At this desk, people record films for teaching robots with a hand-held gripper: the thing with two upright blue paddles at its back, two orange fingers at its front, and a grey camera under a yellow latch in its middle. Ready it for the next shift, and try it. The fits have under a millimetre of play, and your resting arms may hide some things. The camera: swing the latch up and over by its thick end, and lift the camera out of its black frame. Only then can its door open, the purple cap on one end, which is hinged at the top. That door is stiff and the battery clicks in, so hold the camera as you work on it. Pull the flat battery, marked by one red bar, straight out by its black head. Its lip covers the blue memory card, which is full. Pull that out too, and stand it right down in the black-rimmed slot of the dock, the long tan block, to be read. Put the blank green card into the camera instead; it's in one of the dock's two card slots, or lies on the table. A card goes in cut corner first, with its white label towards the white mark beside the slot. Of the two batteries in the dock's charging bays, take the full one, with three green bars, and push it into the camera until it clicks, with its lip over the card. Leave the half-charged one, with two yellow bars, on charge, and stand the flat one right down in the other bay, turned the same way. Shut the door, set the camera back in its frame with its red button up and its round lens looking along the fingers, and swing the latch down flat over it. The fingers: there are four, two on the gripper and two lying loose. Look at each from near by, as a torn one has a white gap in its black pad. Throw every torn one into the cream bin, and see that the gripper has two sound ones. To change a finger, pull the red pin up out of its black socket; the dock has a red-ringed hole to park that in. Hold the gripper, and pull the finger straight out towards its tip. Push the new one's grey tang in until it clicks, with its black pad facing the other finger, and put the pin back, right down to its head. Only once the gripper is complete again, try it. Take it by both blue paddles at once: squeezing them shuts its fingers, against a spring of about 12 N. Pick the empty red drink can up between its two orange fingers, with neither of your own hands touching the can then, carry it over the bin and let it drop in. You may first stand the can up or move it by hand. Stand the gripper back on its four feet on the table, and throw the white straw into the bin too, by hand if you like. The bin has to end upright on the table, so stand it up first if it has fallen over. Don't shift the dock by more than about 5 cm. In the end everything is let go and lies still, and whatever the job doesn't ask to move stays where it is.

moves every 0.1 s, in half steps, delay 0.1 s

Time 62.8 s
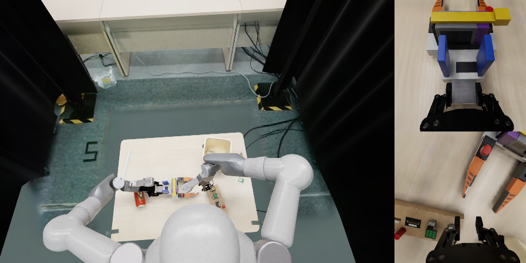C563 R504803320482597487447501585025e580695309 L443820322577563505507499400036e378722265

R544496476500488500500 L495500506
R545498474498490500500 L495502506
R554500465498484502500e555506475 L495502506
R564504458498484502500e567512466 L495500506
R541502470498492502500 L495500506
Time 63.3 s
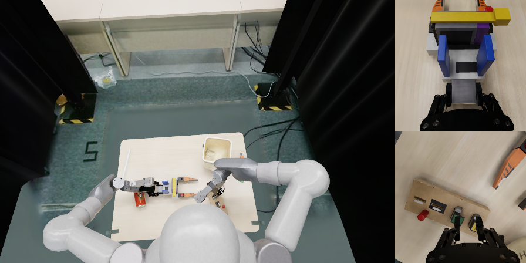C563 R517803312483597484434500575025e591693303 L443820322577563505507499400036e378722265

R541504468498494502500 L495502506
R547506468498492502500 L495500506
R549506468498494500500e554520465 L495500506
R538504475e549526466 L495502506
R526504476498500502500 L495500506
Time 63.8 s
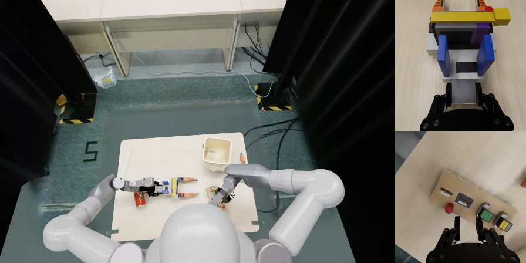C563 R528804304483597482428500570025e602696297 L443820322577563505507499400036e378722265

R520508482 L495500506
R515512485 L495502506
R509514489500498500500e515524489 L495500506
R509512489e517528488 L495500506
R505510488 L495502506
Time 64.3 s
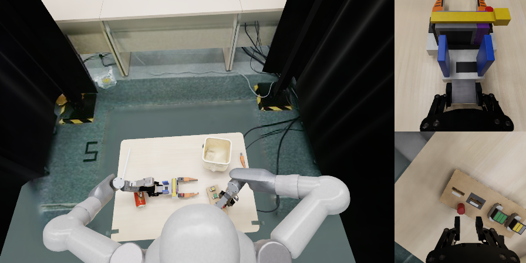C563 R532806301483597482427500568025e607700293 L443820322577563505507499400036e378722265

R507510491 L495502506
R507510493 L495500506
R507510491 L495500506
R505506494e509516493 L495502506
R504502496e509514493 L495500506
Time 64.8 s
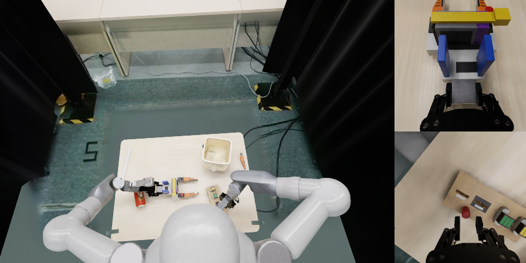C563 R533808299482597482427500568025e609702292 L443820322577563505507499400036e378722265

L495500506
L495502506
L495500506
L495500506
L495502506
L495500506
L495500506
L495500506
L495500506
L495502506
L495502506
R498510498 L495500506
R496518498 L495500506
R496520498 L495500506
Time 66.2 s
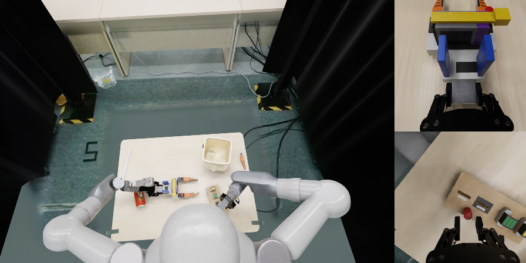C563 R533810298482597481427500569025e610704291 L443820322577563505507499400036e378722265

R498516496 L495500506
R498514496 L495502506
R498514498e500518500 L495502506
R500516498e500520500 L495500506
R498514496 L495500506
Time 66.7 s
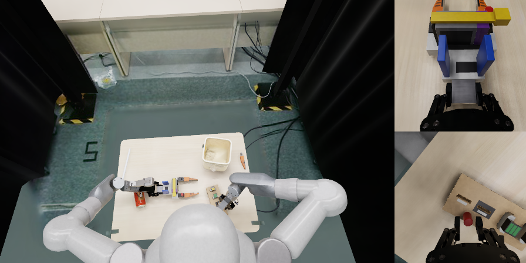C563 R532813298483597481427500568025e609707292 L443820322577563505507499400036e378722265

R498512500 L495500506
R498506502 L495500506
L495502506
L495502506
L495500506
L495500506
L495500506
L495500506
L495502506
L495502506
L495500506
L495500506
L495500506
L495500506
R500500500500498500476 L495502506
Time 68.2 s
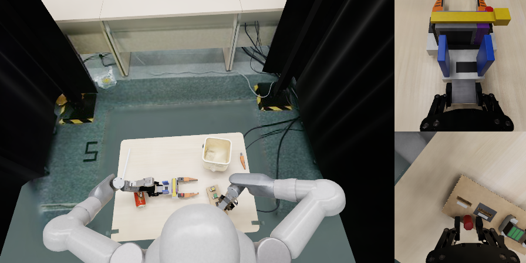C563 R532815297482597481427500569025e608708292 L443820322577563505507499400036e378722265

R500500500500498500475 L495502506
R500500498500500500486 L495500506
R502500498500500500488 L495500506
R502500498500500500488 L495500506
R500500498498500500488 L495500506
R500484498 L495502506
R502468500 L495500506
R498442502 L495500506
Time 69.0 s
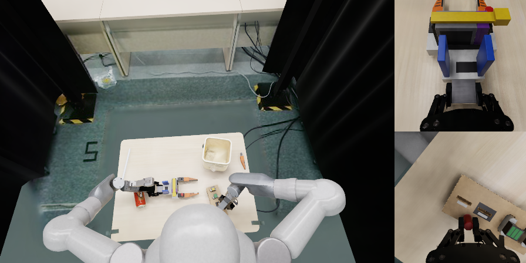C563 R532813297483597480427501568013e608707292 L443820322577563505507499400036e378722265

R496428504502502500490 L495502506
R465428527502514500490 L495500506
R437432546502526500490 L495500506
R429458552504520500490 L495502506
R433482546502512500490 L495500506
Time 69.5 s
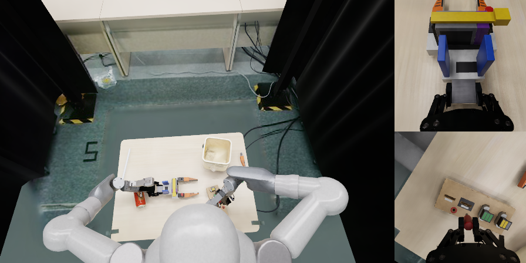C563 R524798302481597483436501577013e607702294 L443820322577563505507499400036e378722265

R438494540500512500490 L495500506
R460496524500508500490 L495502506
R460498524500506500490 L495500506
R447498533500510500490 L495500506
R436498538500512502490 L495500506
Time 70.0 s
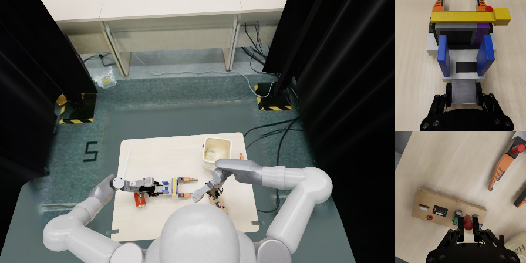C563 R511796312480597485443501582013e596703302 L443820322577563505507499400036e378722265

R460500522500508502490 L495500506
R460502524500508500490 L495500506
R447502533500510500490 L495502506
R434502538500510502490 L495502506
R458502522500506500490 L495500506
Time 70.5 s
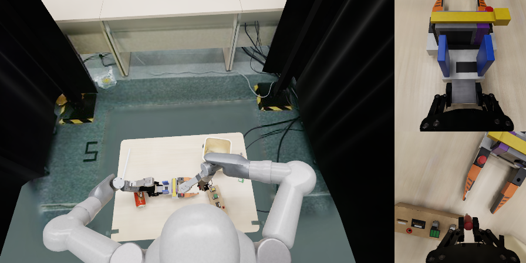C563 R498797320478597487451501587013e585706308 L443820322577563505507499400036e378722265

R460506522500508500490 L495500506
R447508531498512502490 L495500506
R436510536498512502490 L495500506
R460506522500506500490 L495502506
R462508521500506500490 L495502506
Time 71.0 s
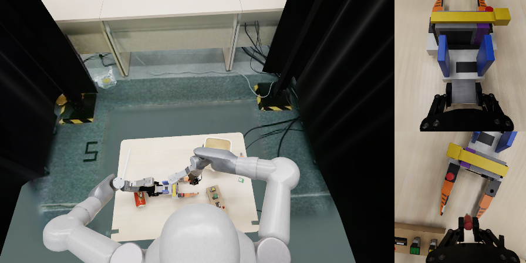C563 R486799328477597489459501591013e572710312 L443820322577563505507499400036e378722265

R457510526500510500490 L495500506
R454510524498508502490 L495500506
R462508519498506502490 L495500506
R470506515500506500490 L495500506
R479510508 L495502506
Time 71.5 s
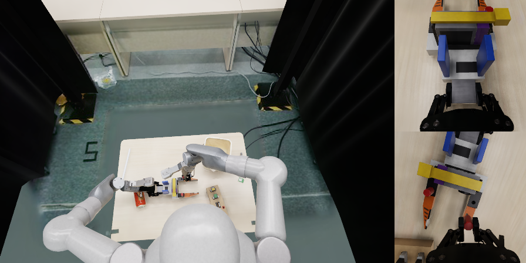C563 R477801334477597491465501594013e563713313 L443820322577563505507499400036e378722265

R486512505 L495502506
R492514503498502502490 L495500506
R494512501e496518498 L495500506
R494512501 L495500506
R490510499 L495500506
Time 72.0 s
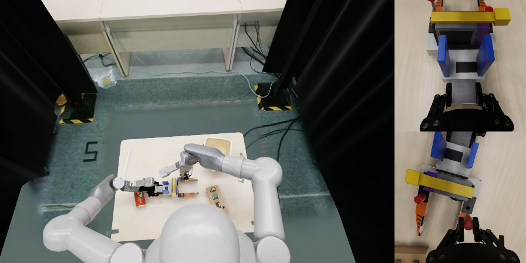C563 R475804336476597491467500594013e560715313 L443820322577563505507499400036e378722265

R492510501 L495502506
R494508499500502500490 L495502506
R498506498 L495500506
L495500506
L495500506
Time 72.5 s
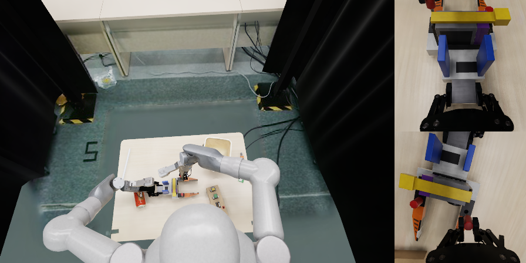C563 R473806337476597491468500595013e558717313 L443820322577563505507499400036e378722265

L495500506
L495500506
L495502506
L495502506
L495500506
L495500506
L495500506
L495500506
L495502506
L495502506
R500504500 L495500506
R502510500 L495500506
R502508500 L495500506
R502508502 L495500506
R502508504 L495502506
R502508502 L495502506
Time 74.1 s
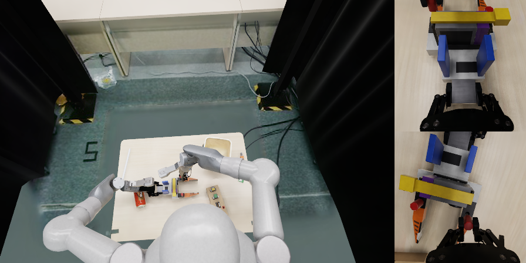C563 R473807336476597491468501595013e558718313 L443820322577563505507499400036e378722265

R502508500 L495500506
R502512500 L495500506
R502514500 L495500506
R500510500 L495500506
R500506500 L495500506
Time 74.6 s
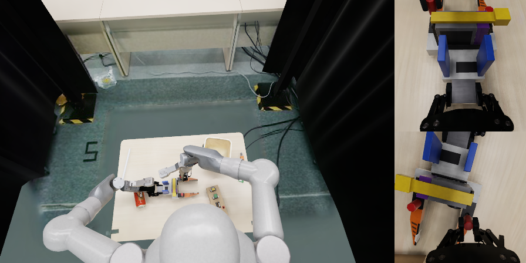C563 R473809336476597491468501595013e558719313 L443820322577563505507499400036e378722265

L495500506
L495502506
L495500506
L495500506
L495500506
L495500506
L495502506
L495502506
L495500506
L495500506
L495500506
R500506500 L495500506
R500512500 L495502506
R500514500 L495500506
R500514498 L495500506
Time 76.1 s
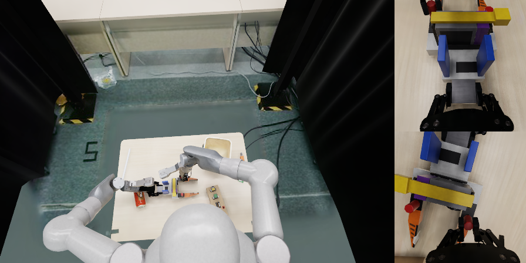C563 R473811336476597491468501595013e557720313 L443820322577563505507499400036e378722265

R500510498 L495502506
R500508500 L495500506
R500510500 L495500506
R500508500498500500514 L495502506
R500504498498500500513 L495500506
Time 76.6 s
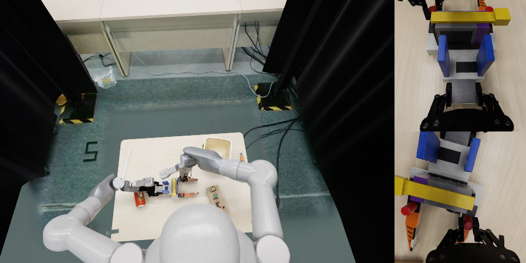C563 R473813336476597491468501595014e557721312 L443820322577563505507499400036e378722265

R500502500500500500511 L495500506
L495500506
L495500506
L495502506
L495502506
L495500506
L495500506
L495500506
L495500506
L495500506
L495500506
L495502506
L495500506
L495500506
L495500506
L495500506
L495500506
L495502506
R504480500 L495502506
R506460501 L495500506
